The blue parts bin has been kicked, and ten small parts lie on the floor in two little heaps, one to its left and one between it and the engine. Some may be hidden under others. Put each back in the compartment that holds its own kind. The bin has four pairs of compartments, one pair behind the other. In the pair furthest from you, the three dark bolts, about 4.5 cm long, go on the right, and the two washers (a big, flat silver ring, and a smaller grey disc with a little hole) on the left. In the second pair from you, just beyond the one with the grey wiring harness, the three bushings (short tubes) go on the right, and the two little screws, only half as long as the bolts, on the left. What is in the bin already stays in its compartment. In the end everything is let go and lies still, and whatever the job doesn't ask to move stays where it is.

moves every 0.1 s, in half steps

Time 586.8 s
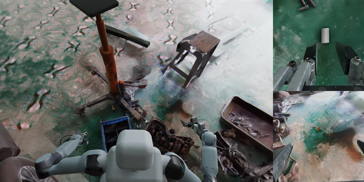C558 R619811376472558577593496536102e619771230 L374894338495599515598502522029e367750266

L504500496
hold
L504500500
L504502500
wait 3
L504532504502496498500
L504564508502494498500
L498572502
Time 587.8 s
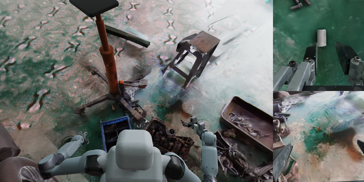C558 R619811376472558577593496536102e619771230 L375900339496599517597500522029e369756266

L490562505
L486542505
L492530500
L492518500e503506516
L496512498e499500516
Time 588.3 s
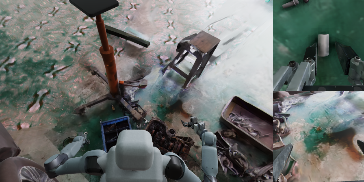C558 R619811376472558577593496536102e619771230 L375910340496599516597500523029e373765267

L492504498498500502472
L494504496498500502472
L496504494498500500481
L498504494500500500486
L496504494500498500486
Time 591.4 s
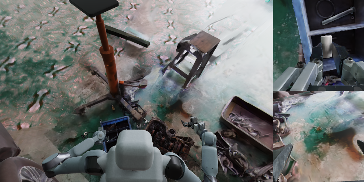C558 R619811376472558577593496536102e619771230 L436875338504599512599494515016e373764269

L643510505498506492490
L639516508498506492490e564596538
L635530508500508492490e567586546
L625542510500506496490
L617564505498506496490
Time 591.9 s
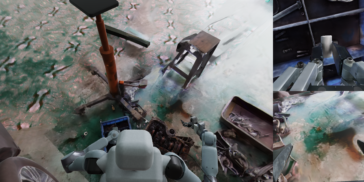C558 R619811376472558577593496536102e619771230 L467880340510599511599489510016e388787276

L609578507498506494490
L572588506e559542542
L548590505e545526541
L520576507498502502490
L512560499
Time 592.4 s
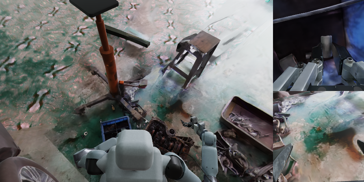C558 R619811376472558577593496536102e619771230 L486900342514599510599486507016e403798284

L498536502498502502514
L500518500500500500511
L502506502500500500509e495494516
L500504498e495494516
L496504500
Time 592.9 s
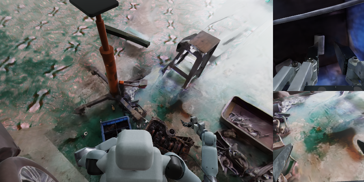C558 R619811376472558577593496536102e619771230 L487903342514599509599486507025e404798286

L496504500
hold
hold
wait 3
L496476498
L492454496
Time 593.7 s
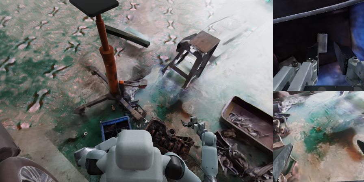C558 R619811376472558577593496536102e619771230 L485901341512599508599487507025e402797286

L468424504502502500500
L448406505504502502500
L415410515
L405420516504502500500e414416497
L379442521504502504506e414404497
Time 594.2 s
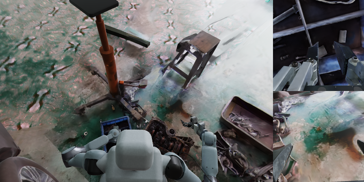C558 R619811376472558577593496536102e619771230 L465883343511599510599489506026e385782284

L379452525504502504506
L373470524502500506518
L371478528504500506515
L369490524502502504517
L361496523502500506510e461414490
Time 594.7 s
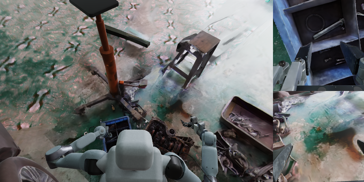C558 R619811376472558577593496536102e619771230 L437877348509599512599491504045e371762280

L357504525502498506506e470424494
L359510525502500506500
L359516525500500508500
L359518525500500508500
L361524527502500506500
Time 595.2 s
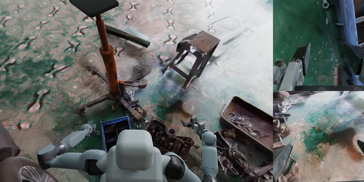C558 R619811376472558577593496536102e619771230 L401880356505599515600495503051e366748279

L357528525502498506500
L361536523500498506500
L363540524500498508500
L389546521500498506500
L409548516
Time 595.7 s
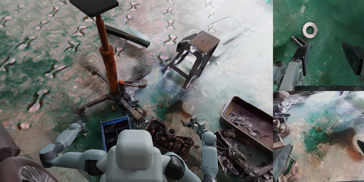C558 R619811376472558577593496536102e619771230 L371889362501599516600499502051e367751281

L441542512500498504500e512524527
L463536510e510516525
L488520505
L496506500
hold
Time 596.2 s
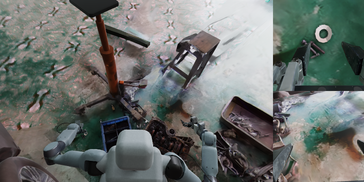C558 R619811376472558577593496536102e619771230 L365895363499599516600501503051e370756286

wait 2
L500530506
L501560510
L504572506
L494562504
L490542505
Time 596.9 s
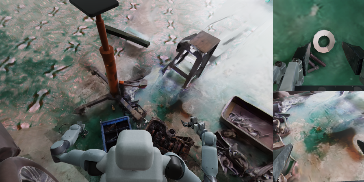C558 R619811376472558577593496536102e619771230 L365907365499599516600500502051e374765290

L494530502
L496518500
L498512500
L500506500500500500460e501496510
L502506498500500500460e499494510
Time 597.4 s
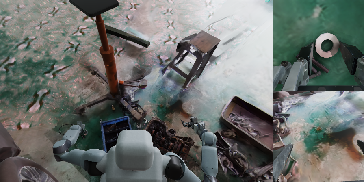C558 R619811376472558577593496536102e619771230 L364910366499599517600500503041e376767292

L500500500
L500500500500500500504
L504500496
L504500498
L502500498
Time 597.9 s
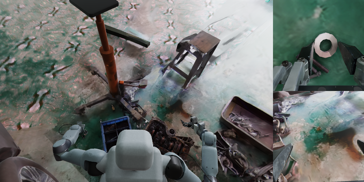C558 R619811376472558577593496536102e619771230 L364910367499599517600500504040e376767292

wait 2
L502504496
L502506496498502502500
L502506496498502502460
L504504500500502500460
L504502500500500500462
L502502500500500500463
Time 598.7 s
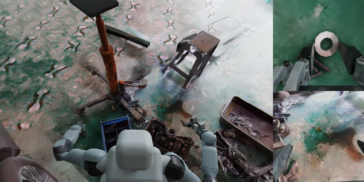C558 R619811376472558577593496536102e619771230 L364910366498599517600501503039e376766292

L504502500500500500463
L504490498
L504476496
L500446494
L498422496
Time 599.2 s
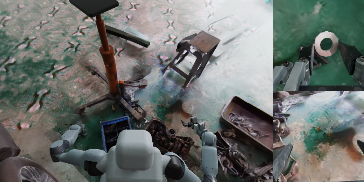C558 R619811376472558577593496536102e619771230 L364904364498599516600502503039e373762290

L502412498
L510412495
L508446498e481452489
L506480504e494480500
L504498502
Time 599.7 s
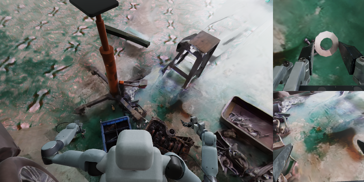C558 R619811376472558577593496536102e619771230 L364891363498599516600501503039e368750285

L500496502
L500496502
L500496502
L498498502
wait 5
L520484505500496498490
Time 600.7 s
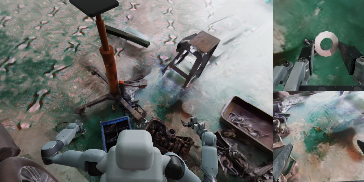C558 R619811376472558577593496536102e619771230 L365890363498599516600501504039e368750285

L545468509500492496490
L581452519500492494490
L604444522500490494490
L622440529502490492490
L624444528502492492490
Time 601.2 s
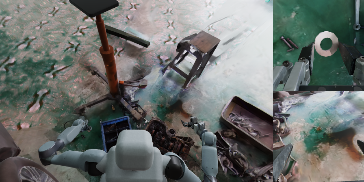C558 R619811376472558577593496536102e619771230 L385878367500599515599497515039e367748285

L628454530500492494490
L632462534500490494490
L639480538502490492490
L631496538502490492490e527546548
L618526533500492492490e535556554
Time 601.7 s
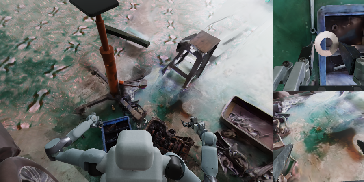C558 R619811376472558577593496536102e619771230 L416873376504599515596492525039e372757292

L602550532500492496490
L576584525498490496490
L559602522498492496490
L529606514498494500490
L516600507
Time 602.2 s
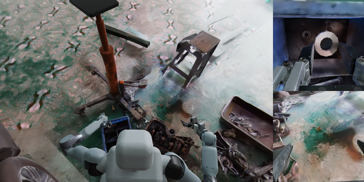C558 R619811376472558577593496536102e619771230 L433891382506599515595489530039e383773302

L502578504498496500490
L496558502
L494534502500498502514
L498518500500498502511
L502508498500500500509e501492512
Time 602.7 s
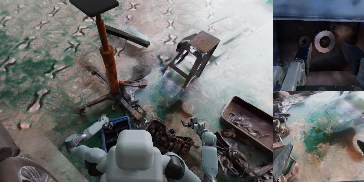C558 R619811376472558577593496536102e619771230 L433903383506599515594489532047e389778305

L502506498e499490510
L496502498
L496502500
hold
hold
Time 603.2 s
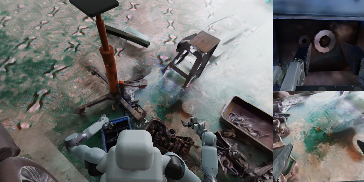C558 R619811376472558577593496536102e619771230 L433904383506599515594490532048e388777305

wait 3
L498476498
L498454494500498500500
L488414493500494500500
L483390489500492500500
L459380486502490502500
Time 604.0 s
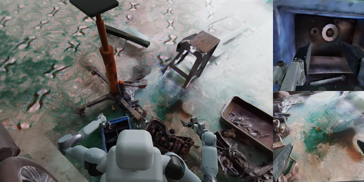C558 R619811376472558577593496536102e619771230 L428887379504599513592492538048e380768301

L447384479500488500500
L418408471500484502494
L402428470500480504494
L387462461498478506478
L380482463498476506481
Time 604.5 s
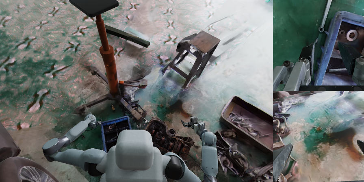C558 R619811376472558577593496536102e619771230 L406870373499599513586494551038e369752290

L375506462498476504487
L370520466498476506500
L370536466496474506500
L372548466498474506500
L374560466498476506500e503520486
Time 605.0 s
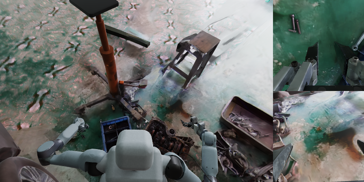C558 R619811376472558577593496536102e619771230 L373877364492599511572498570025e366746284

L378568465496476508500e507534492
L406568478498478506500
L425564485500482504500
L453552489500486502500
L471542490498490504500
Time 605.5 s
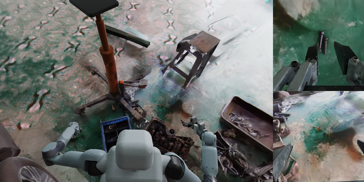C558 R619811376472558577593496536102e619771230 L355891360487599509561500580025e369754284

L490522497
L498508498
hold
hold
hold
L496530502500502500500
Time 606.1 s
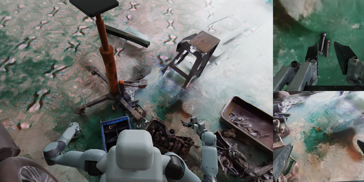C558 R619811376472558577593496536102e619771230 L353895360486599509559501581025e370757285

L494560502500504500500
L496570498
L490562499
L488542501
L492530498
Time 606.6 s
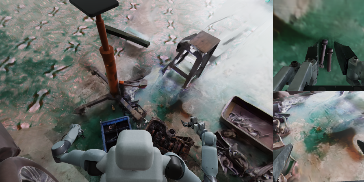C558 R619811376472558577593496536102e619771230 L352909360486599509560501580025e376767290

L494516498
L498510500
L500506498500502498475
L502502500500502498475
L502500498500500500485
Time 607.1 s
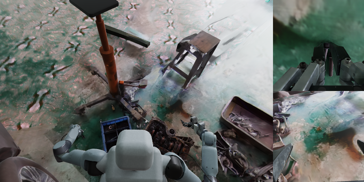C558 R619811376472558577593496536102e619771230 L352910361487599509561501579012e377769291

L502500498500500500490
L502500500500500500490
L500500498500500500490
L502488498
L502474496
L504446500
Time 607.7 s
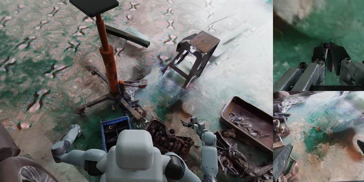C558 R619811376472558577593496536102e619771230 L352908360486599509561501579012e375767289

L510426499
L514414503
L518414501
L514448503
L510482505
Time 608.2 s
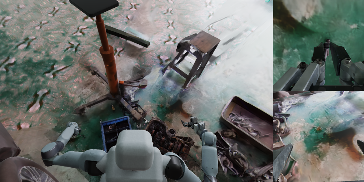C558 R619811376472558577593496536102e619771230 L353890359486599509561501580012e368752283

L508502502
hold
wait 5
L510472501500502500490
L520446501500506498490
L553426515500512496490
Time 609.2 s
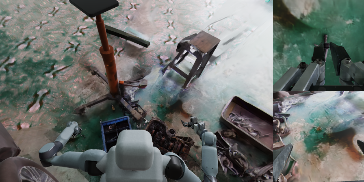C558 R619811376472558577593496536102e619771230 L356884358487599509562501578012e367749282

L585424521500516496490
L618434535502518492490
L624446536502518494490
L629460540502520494490
L637470542502520492490
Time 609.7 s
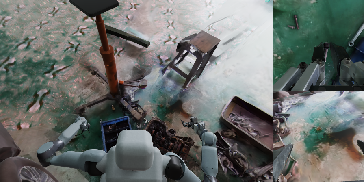C558 R619811376472558577593496536102e619771230 L384871366492599510573499568012e367747283

L635480542502518494490e519556523
L633486544502518494490e526568528
L635496540502518492490
L629500540502518494490
L627508542502518494490
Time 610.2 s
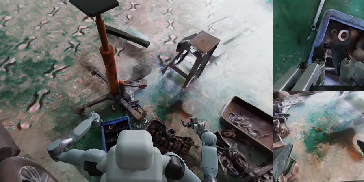C558 R619811376472558577593496536102e619771230 L417870376499599511583495556012e375763292

L629516540502518494490
L621528539502518496490
L617534541500518496490
L610548537500516496490e573566550
L605556540502514498490e577560545
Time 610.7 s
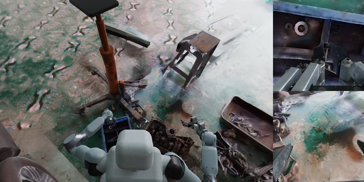C558 R619811376472558577593496536102e619771230 L448878387505599513590490542012e390779306

L594574532500514496490
L586584533500514496490
L554590525500510500490
L535590518500508500490
L509574509
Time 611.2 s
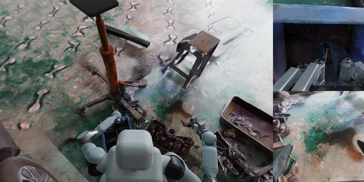C558 R619811376472558577593496536102e619771230 L467898393510599513594486533012e407789314

L498558504498502502490
L494532504500502502514
L496516502500500500511e501490516
L496506502500500500509e497488514
L490502503
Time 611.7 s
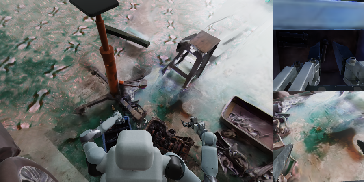C558 R619811376472558577593496536102e619771230 L468904394510599513594486532021e411789317

L492500500
L492500500
L494500500
L494500500
hold
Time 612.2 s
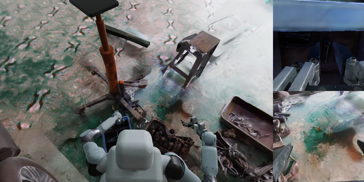C558 R619811376472558577593496536102e619771230 L467904394509599513594487532021e410789317

hold
hold
hold
L498476498
L494450494498498500500
L481412491500494500500
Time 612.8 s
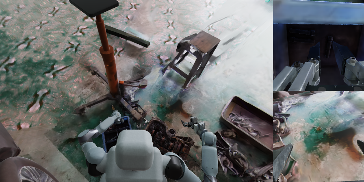C558 R619811376472558577593496536102e619771230 L464898392508599512593489534021e406786315

L469388486502492500500
L442390475500490502500
L426404464500488502500
L399430458500486502500
L387452455500484504500
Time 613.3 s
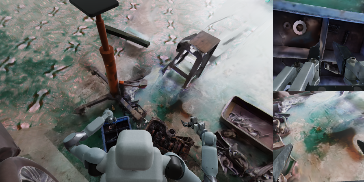C558 R619811376472558577593496536102e619771230 L443876384504599512589491545021e387775305

L377478451498482504500
L379492451498484504500
L371508454498482506500
L375516456498482504500e462464438
L373528454498482504500e470468442
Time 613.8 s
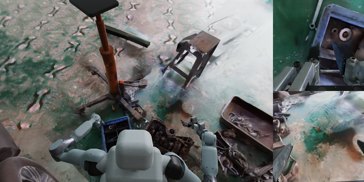C558 R619811376472558577593496536102e619771230 L411876373498599511582495558021e374763290

L367534454498482506500
L365540454498480506500
L367542456498480506500
L367548456498480506500
L369550456500480506500
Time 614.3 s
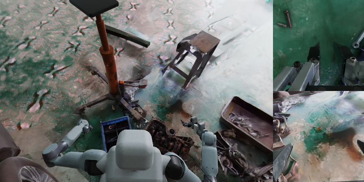C558 R619811376472558577593496536102e619771230 L380886363493599511571497570021e369756282

L381548459498482508500
L396544462498484508500e505516484
L432532476500486504500e507520486
L457524481500486502500
L482512495500492500500
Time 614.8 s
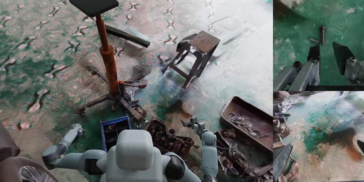C558 R619811376472558577593496536102e619771230 L361893357487599510563501578021e369758279

L494506498
hold
hold
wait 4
L498530502
L496560504
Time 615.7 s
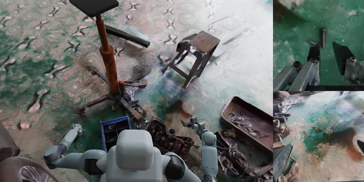C558 R619811376472558577593496536102e619771230 L361897358487599510562500578021e371761280

L494570498
L488562497
L486544499
L492532498
L492518498
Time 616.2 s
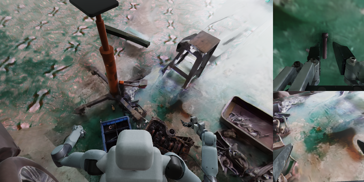C558 R619811376472558577593496536102e619771230 L359909358487599509562500579021e376771284

L496510498
L496504496500502502479
L500502498500502502479
L500502496500502500488
L500502496500500500495
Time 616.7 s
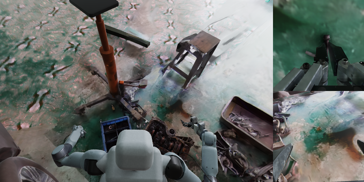C558 R619811376472558577593496536102e619771230 L359910358487599510562500578006e377771284

L500502496498500500495
L500502496498500500495
L502488496
L502474496
L504446498
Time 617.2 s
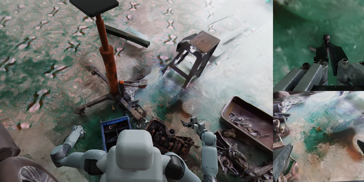C558 R619811376472558577593496536102e619771230 L359907356487599508562502578006e375768283

L508424502
L512412503
L514410503
L512446505
L508480507
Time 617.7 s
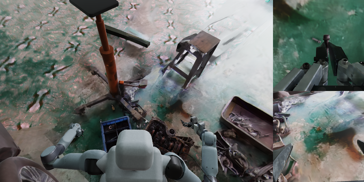C558 R619811376472558577593496536102e619771230 L360890356487599509562501578006e368755278

L506500502
L502500504
L502498504
L502498504
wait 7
L527488508500510500495
L553478515500520498495
